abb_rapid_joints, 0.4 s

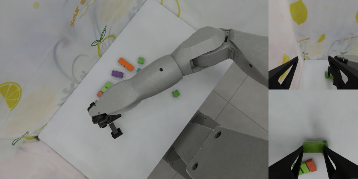R joints -50 -13 84 79 27 3 80, 442 147 54, -19 8 -98, 35 94 1, 55. L joints -39 5 28 -154 23 34 9, 353 332 433, 99 0 -11, 0 -100 0, 89. Camera 406 17 839, 4 -6 -100, -79 -61 0
T_ROB_R: MoveAbsJ [-50.1,-12.8,84.3,79.4,26.8,3.1,79.6], vmax, fine, tool0;
T_ROB_R: g_MoveTo 55.4;
T_ROB_L: MoveAbsJ [-38.8,5.5,28.2,-154.1,22.7,34.3,8.5], vmax, fine, tool0;
T_ROB_L: g_MoveTo 89.1;

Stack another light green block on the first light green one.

T_ROB_R: MoveAbsJ [-45.8,-18.4,74.7,80.0,23.8,-27.4,74.8], vmax, fine, tool0;
T_ROB_R: g_MoveTo 14.8;
